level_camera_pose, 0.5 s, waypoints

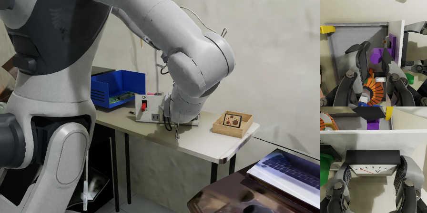R 103 381 1052, 15 40 90, 99 1 -17, 70. L 113 319 1101, 41 91 -7, -18 0 -98, 16. Camera 445, 0 32 95, 100 0 0
R526595513515540590599501483070 L528580525541591493482500402016

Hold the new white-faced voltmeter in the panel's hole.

R526595513515540590599501483066 L528583525542591493482500402000
